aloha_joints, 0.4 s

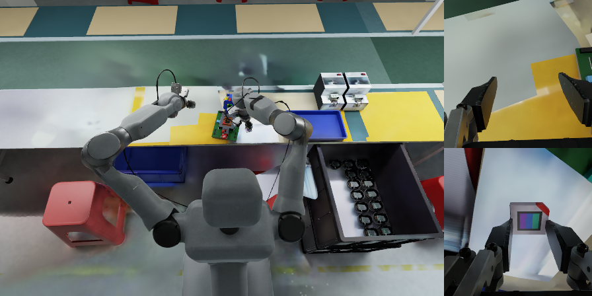R joints -129 -81 69 61 40 -17 -69, 609 -146 63, 7 -23 -97, 95 32 -1, 35. L joints 110 52 -73 -91 -141 31 -24, 673 194 221, 60 -12 -79, -22 -98 -1, 60. Camera -160 26 1257, 47 -1 -88, -2 -100 0
[1.920, 0.906, -1.273, -1.587, -2.459, 0.534, -0.412, 0.60, -2.247, -1.422, 1.205, 1.073, 0.701, -0.305, -1.205, 0.35]

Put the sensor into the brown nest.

[1.875, 0.917, -1.201, -1.602, -2.470, 0.513, -0.369, 0.60, -2.237, -1.441, 1.262, 1.038, 0.612, -0.103, -1.233, 0.23]
